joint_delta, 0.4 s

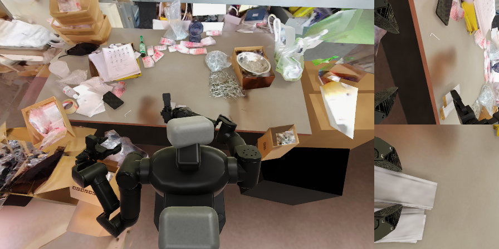R joints -55 0 72 -75 -97 25 -73, 522 132 39, 59 6 -81, 10 -99 0, 61. L joints 33 8 60 -140 2 45 -77, 268 436 142, 75 -34 -58, -40 -92 2, 92. Camera -192 -2 1231, 46 1 -89, -1 -100 -1

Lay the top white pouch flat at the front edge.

R497499526522502482531497
